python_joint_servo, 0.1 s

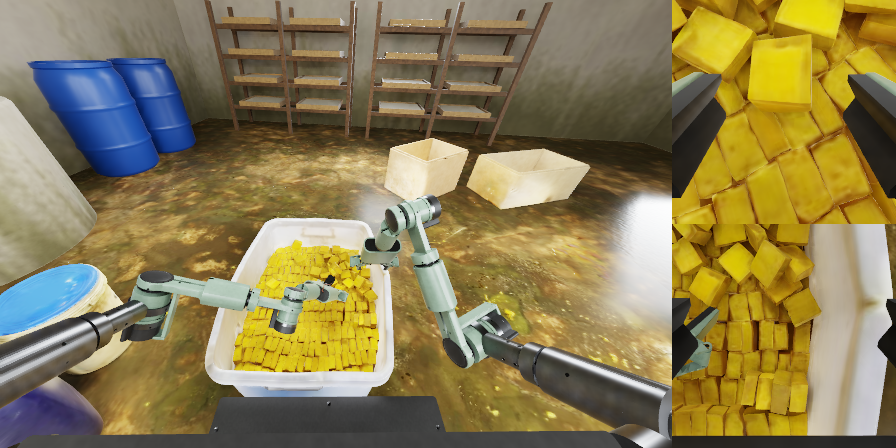R joints 142 -103 -92 -89 -8 115 22, 623 -139 441, 41 -1 -91, -1 -100 1, 75. L joints 32 88 2 -72 -15 52 -83, 655 -21 274, 58 -34 -74, -50 -87 1, 55. Torso joints 159. Base. Camera 102 -2 1027, 79 -2 -61, -1 -100 2
right.servo_j([2.478, -1.791, -1.607, -1.551, -0.137, 2.011, 0.376])
right.gripper.move(0.075)
left.servo_j([0.558, 1.539, 0.034, -1.254, -0.253, 0.899, -1.445])
left.gripper.move(0.055)
torso.move(0.159)
base.move(0.000, 0.000, 0.000)

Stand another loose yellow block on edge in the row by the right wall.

left.servo_j([0.559, 1.542, 0.053, -1.183, -0.260, 0.814, -1.421])
left.gripper.move(0.049)
base.move(0.000, 0.000, 0.001)
